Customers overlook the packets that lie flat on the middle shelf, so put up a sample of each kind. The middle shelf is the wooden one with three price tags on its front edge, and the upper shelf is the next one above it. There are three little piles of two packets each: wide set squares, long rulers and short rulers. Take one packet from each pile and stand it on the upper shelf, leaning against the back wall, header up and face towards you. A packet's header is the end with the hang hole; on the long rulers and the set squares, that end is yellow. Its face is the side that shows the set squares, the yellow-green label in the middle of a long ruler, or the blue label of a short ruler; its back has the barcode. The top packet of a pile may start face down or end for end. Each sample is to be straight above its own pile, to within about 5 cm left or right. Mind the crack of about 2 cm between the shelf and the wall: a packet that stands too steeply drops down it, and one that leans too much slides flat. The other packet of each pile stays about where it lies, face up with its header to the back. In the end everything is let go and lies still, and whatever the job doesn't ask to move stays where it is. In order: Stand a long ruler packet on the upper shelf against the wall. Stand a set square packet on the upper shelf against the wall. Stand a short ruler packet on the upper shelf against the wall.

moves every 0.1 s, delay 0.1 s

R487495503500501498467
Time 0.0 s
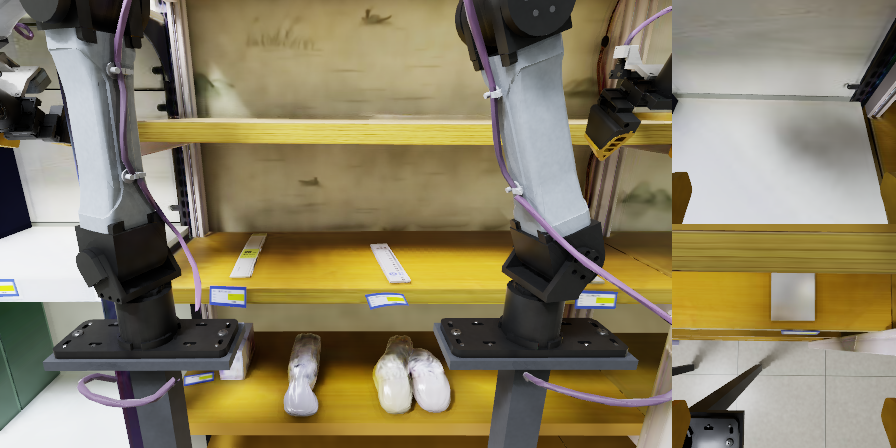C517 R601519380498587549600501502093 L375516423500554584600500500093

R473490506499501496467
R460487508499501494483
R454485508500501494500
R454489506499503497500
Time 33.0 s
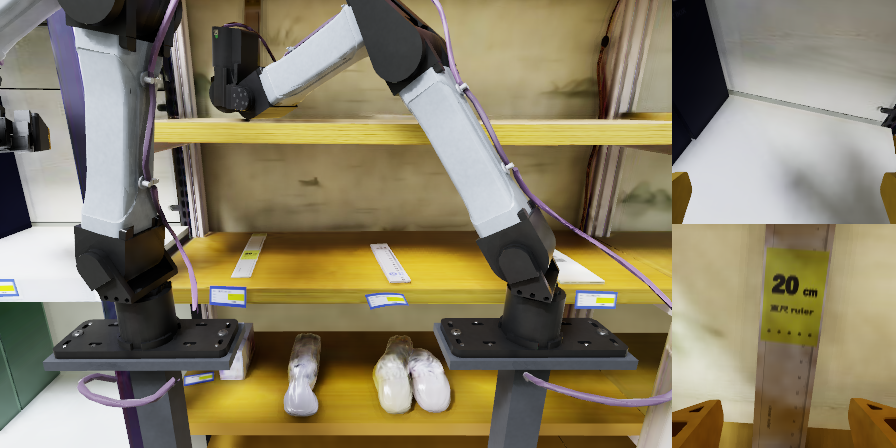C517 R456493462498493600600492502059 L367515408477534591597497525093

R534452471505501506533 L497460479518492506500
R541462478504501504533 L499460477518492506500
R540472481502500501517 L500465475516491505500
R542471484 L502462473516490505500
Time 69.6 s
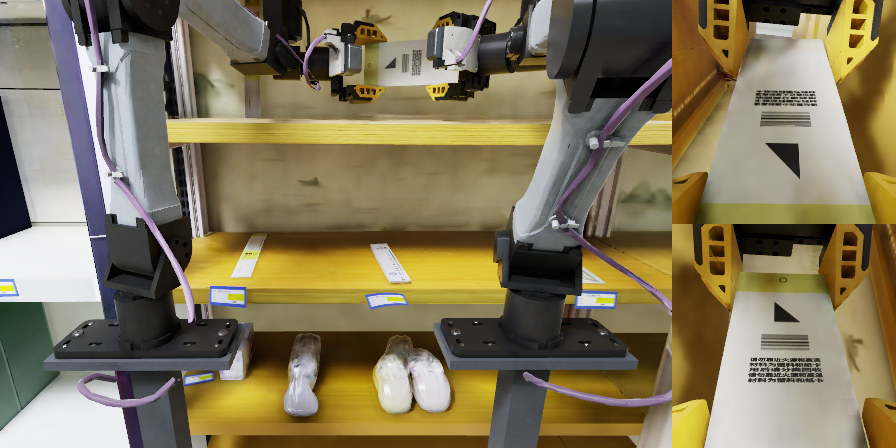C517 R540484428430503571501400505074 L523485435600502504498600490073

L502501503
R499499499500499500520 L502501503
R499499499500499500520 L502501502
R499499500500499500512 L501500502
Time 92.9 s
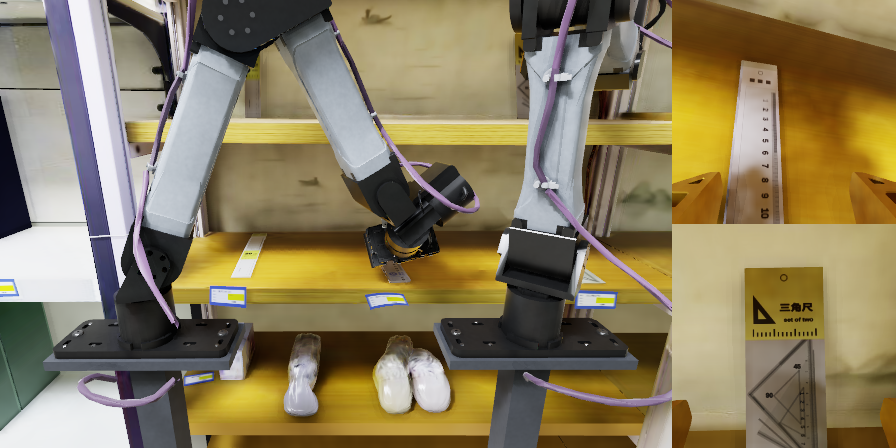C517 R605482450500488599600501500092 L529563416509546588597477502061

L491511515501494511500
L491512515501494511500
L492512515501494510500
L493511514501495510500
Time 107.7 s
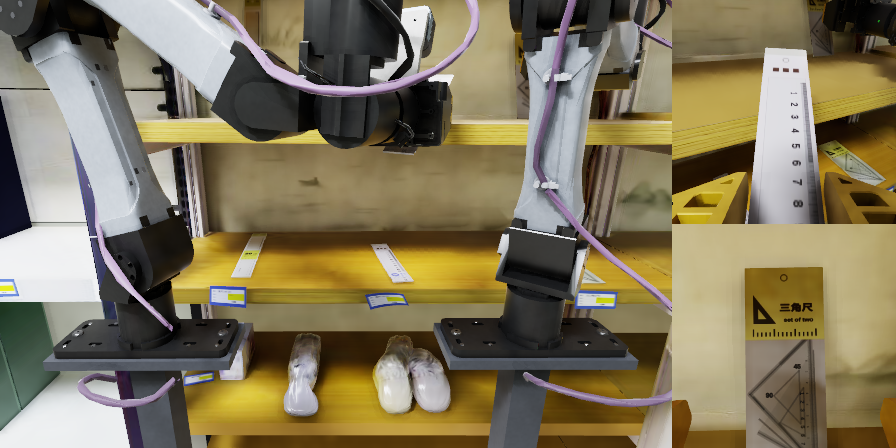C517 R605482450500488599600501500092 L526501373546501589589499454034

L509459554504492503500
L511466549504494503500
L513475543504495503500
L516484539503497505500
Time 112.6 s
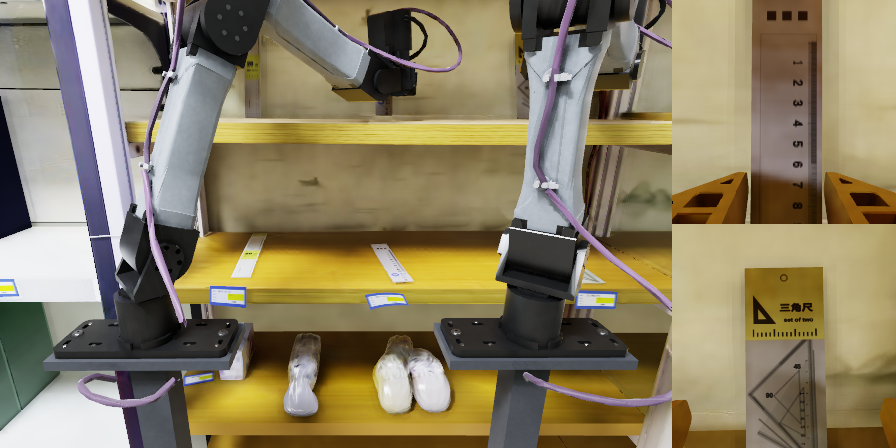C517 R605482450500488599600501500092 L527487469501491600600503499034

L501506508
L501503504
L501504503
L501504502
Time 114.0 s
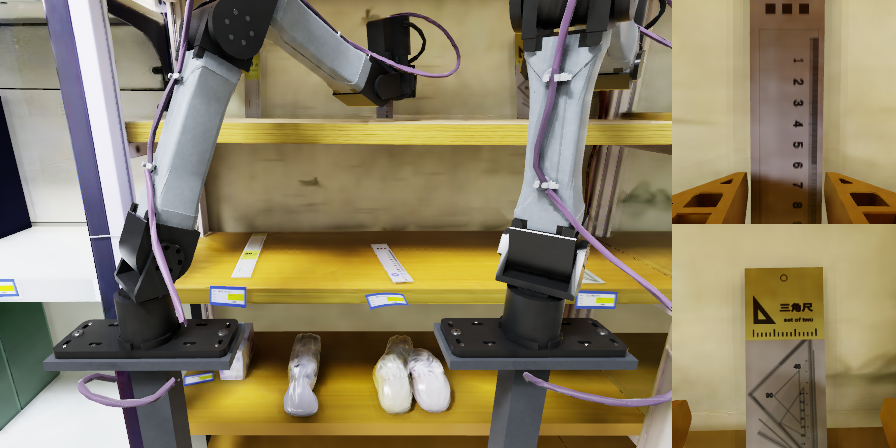C517 R605482450500488599600501500092 L527487471502490599600501498034

L500504501499500501536
L500504501499500501536
L501502499499500501521
L503497495
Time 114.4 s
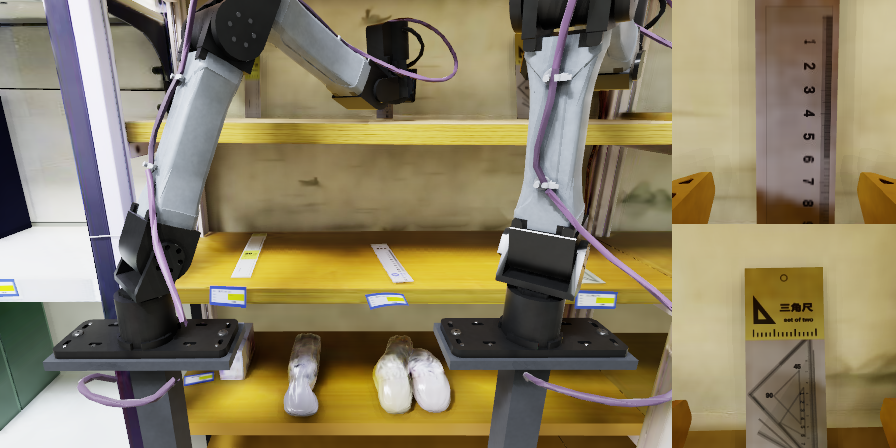C517 R605482450500488599600501500092 L526490473501491600600502500069

L503493494
L503493494
L503491490
L503489487
L503487484
L502485481
L500480468
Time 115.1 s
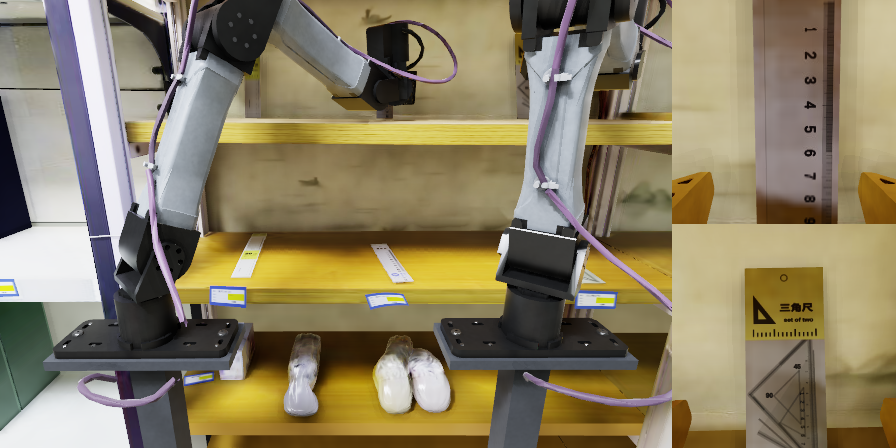C517 R605482450500488599600501500092 L526490473501492600600503500070

L500475455
L498472443
L494469440503499498500
L489472444503497498500
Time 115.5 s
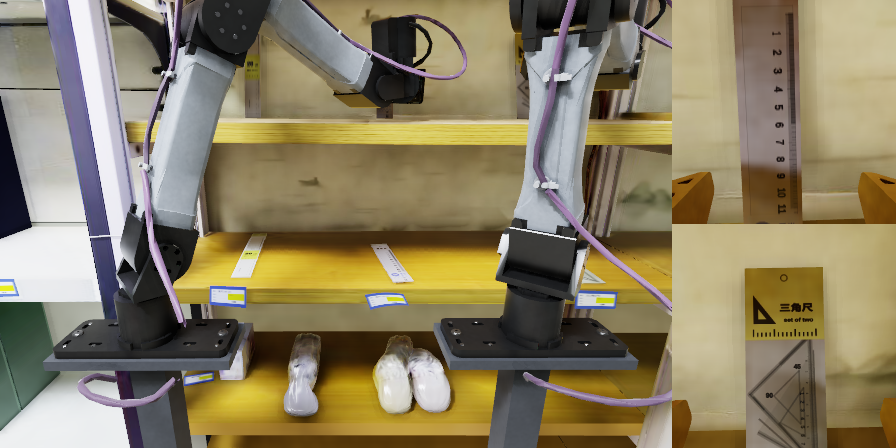C517 R605482450500488599600501500092 L530489463505493600600504495070

L486477451503496498500
L486480459503496498500
L486480469503496497500
L486479472503496497500
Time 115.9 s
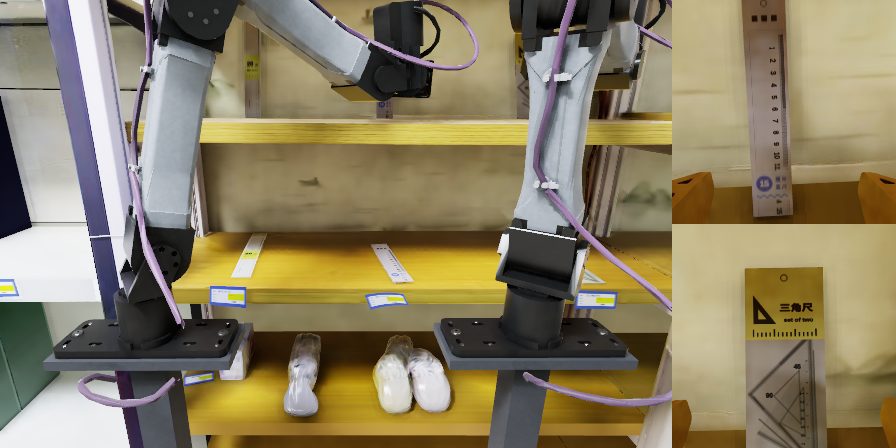C517 R605482450500488599600501500092 L530488452505493600600505495070

L486479473503496497500
L486479472503497497500
L487479473503497496500
L487479474503497496500
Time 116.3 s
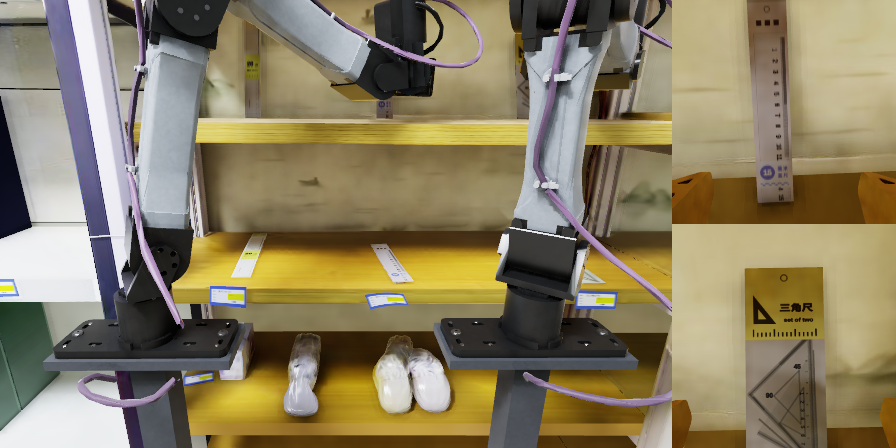C517 R605482450500488599600501500092 L530487449505493600600505496070

L487480475503497497500
L487482475503497497500
L487482476503497497500
L486482480503498497500
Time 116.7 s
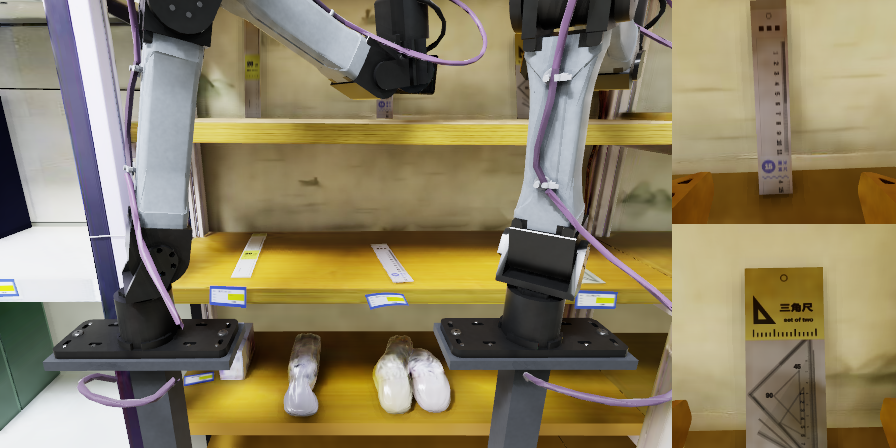C517 R605482450500488599600501500092 L530486445504493600600505496070

L486481483502498497500
L486482484502498496500
L487482485502498497500
L488484485502498497500
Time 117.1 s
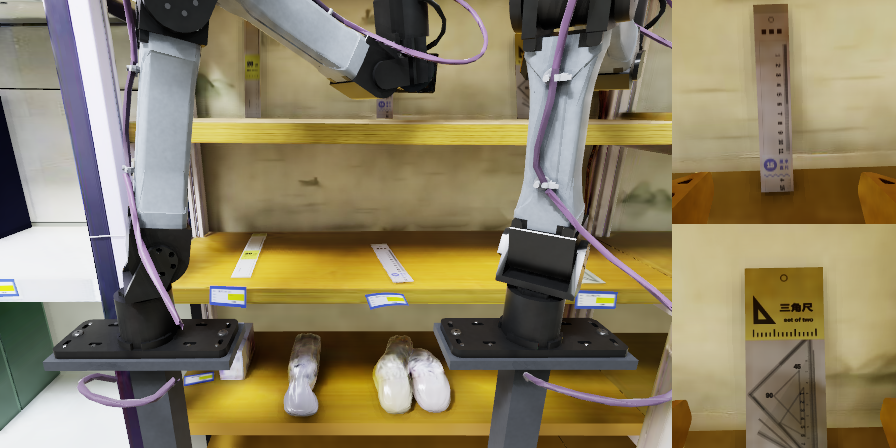C517 R605482450500488599600501500092 L529486444504492600600505497070

L488484486502498497500
L488484486502498497500
L488484485502498497500
L488484485502498497500
L488484485502498497500
L489484486502498497500
L489484486502498497500
L490485488502499497500
L491488490502499498500
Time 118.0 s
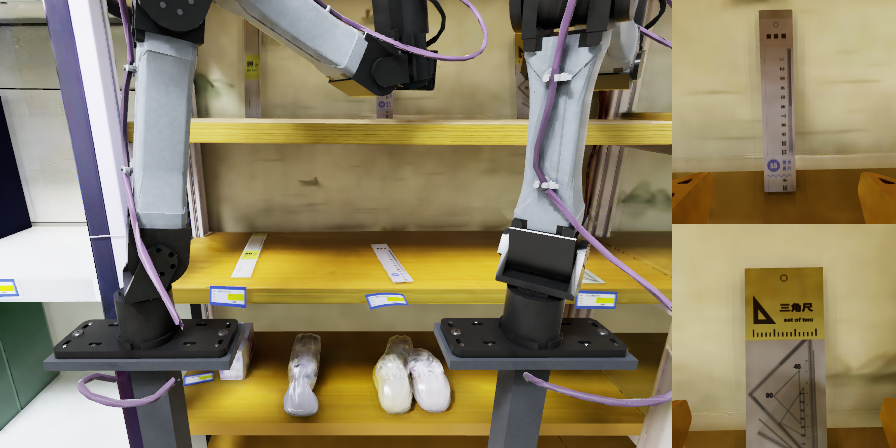C517 R605482450500488599600501500092 L529485443503492600600504497070

L492489490
L492489490
L492488491
L492489491
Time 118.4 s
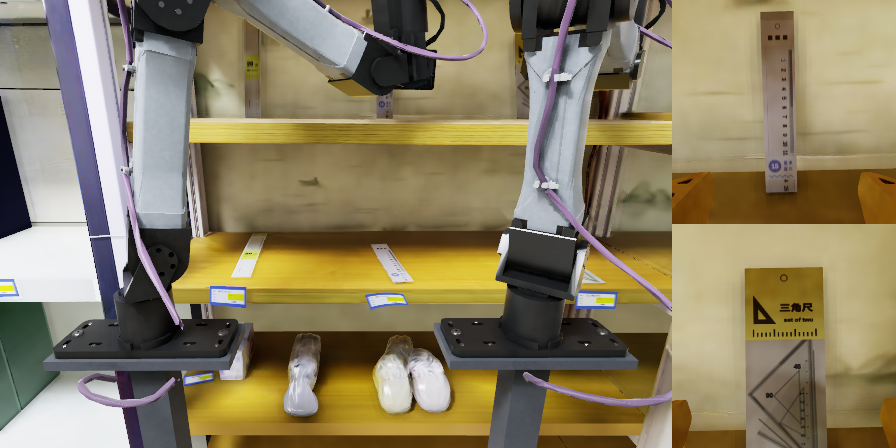C517 R605482450500488599600501500092 L528484442503492600600504498070

L492489491
L492489491502499498500
L492489490
L492489491
L492489491
L492489491
L492489491
L492489491
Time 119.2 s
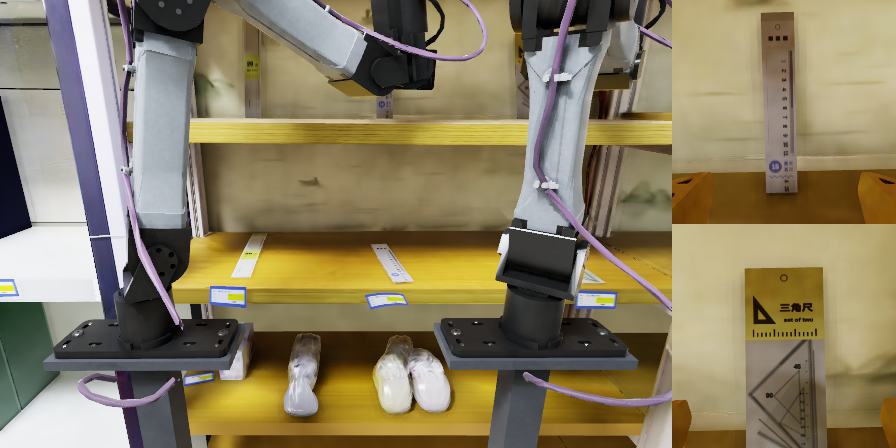C517 R605482450500488599600501500092 L528484442503492600600504498070

L494489492
L496493494
L498498498
L500502499
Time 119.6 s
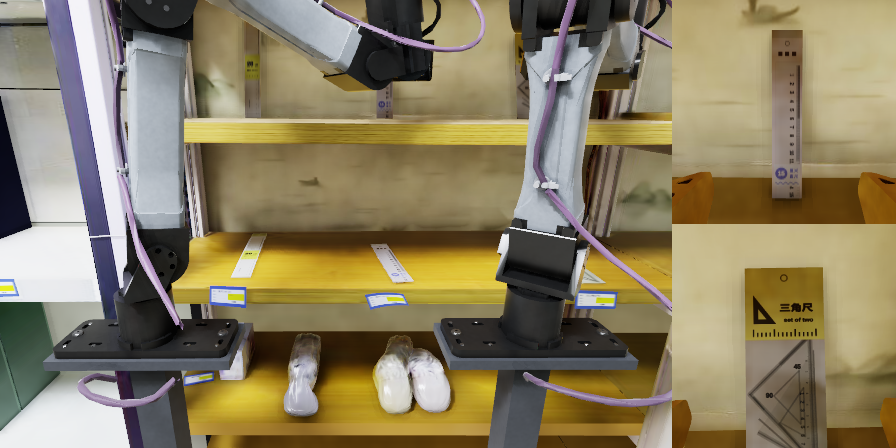C517 R605482450500488599600501500092 L526481440502490599600501498070

L501503500
L501503500
L501503500
L501503500
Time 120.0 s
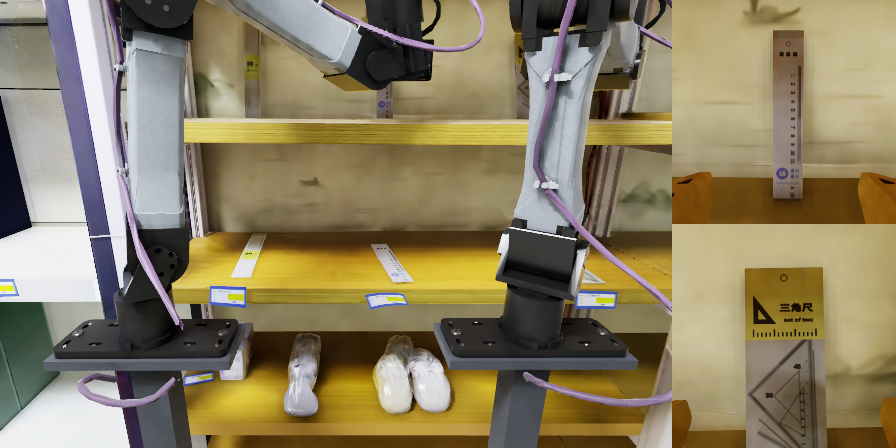C517 R605482450500488599600501500092 L526481440502490599600501498070

L501503500
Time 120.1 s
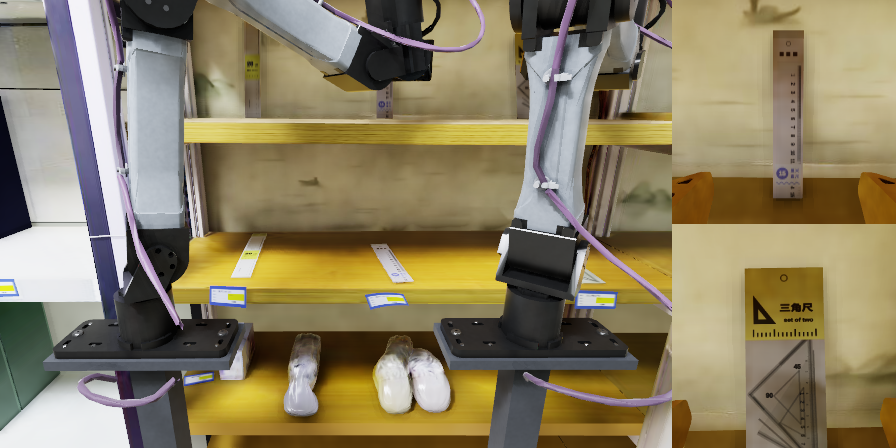C517 R605482450500488599600501500092 L526481440502490599600501498070

done
